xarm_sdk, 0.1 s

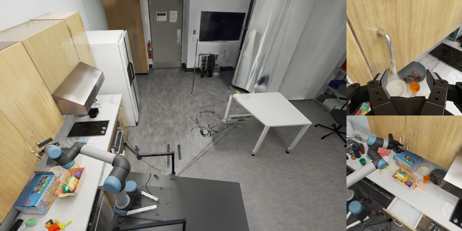R 585 -169 790, 64 -60 -49, -69 -73 0, 60. Camera -315 737 1821, -7 -76 -65, -100 9 0
arm.set_servo_cartesian([585.0, -169.0, 790.4, -179.7, -60.8, -43.5])
arm.set_gripper_position(601)

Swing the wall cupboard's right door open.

arm.set_servo_cartesian([595.2, -168.4, 796.9, -180.2, -62.0, -43.0])
arm.set_gripper_position(600)
